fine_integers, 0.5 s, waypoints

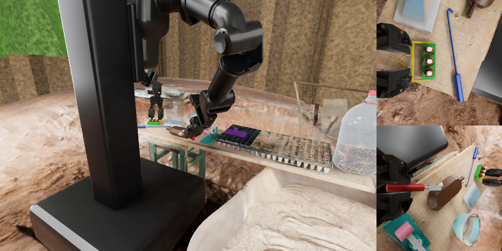R 149 -164 57, 41 58 -70, 82 -58 0, 18. L 362 245 27, -24 -9 -97, -36 93 0, 32. Camera -701 -649 447, 82 48 -32, 51 -86 0
14904,-16426,5730,-23218,-12047,-9705,1792,36174,24459,2747,5344,-28316,665,3154

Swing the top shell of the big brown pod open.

14923,-16429,5748,-23222,-12055,-9713,0,35325,24487,7175,6385,-27940,1109,2846
